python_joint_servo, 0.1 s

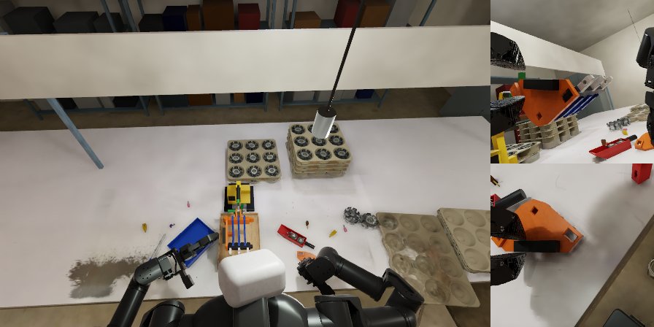R joints -14 -67 39 -132 85 -66 65, 307 -296 26, 40 -15 -90, -50 79 -35, 16. L joints 15 47 2 -110 -71 -42 30, 382 124 247, 45 -88 15, 32 0 -95, 36. Camera -57 16 1258, 64 -3 -77, -5 -100 0
right.servo_j([-0.252, -1.171, 0.678, -2.310, 1.478, -1.155, 1.130])
right.gripper.move(0.016)
left.servo_j([0.263, 0.817, 0.036, -1.924, -1.242, -0.736, 0.519])
left.gripper.move(0.036)

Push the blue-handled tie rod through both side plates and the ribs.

right.servo_j([-0.250, -1.170, 0.680, -2.309, 1.480, -1.154, 1.132])
right.gripper.move(0.000)
